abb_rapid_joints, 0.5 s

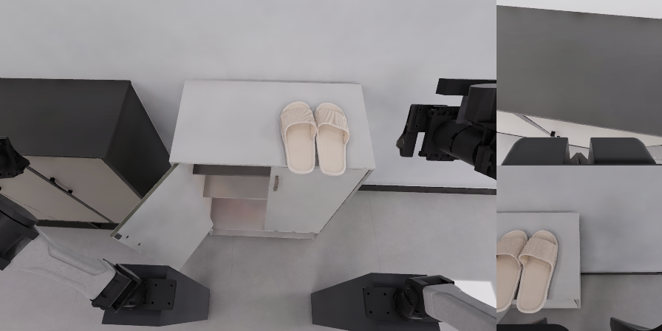R joints 8 66 73 -49 6 5, 298 -305 211, 74 0 -68, 0 -100 0, 73. L joints 57 110 79 -22 35 37, 312 679 42, 76 10 -65, 14 -99 0, 0. Camera -33 37 736, 46 3 -89, 4 -100 -1
T_ROB_R: MoveAbsJ [7.6,66.4,72.6,-49.1,5.8,5.4], vmax, fine, tool0;
T_ROB_R: g_MoveTo 73.0;
T_ROB_L: MoveAbsJ [57.5,109.8,78.9,-21.6,35.4,37.2], vmax, fine, tool0;
T_ROB_L: g_MoveTo 0.0;

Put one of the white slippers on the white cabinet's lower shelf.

T_ROB_R: g_MoveTo 74.0;
T_ROB_L: MoveAbsJ [57.7,108.7,77.9,-23.8,35.0,38.0], vmax, fine, tool0;
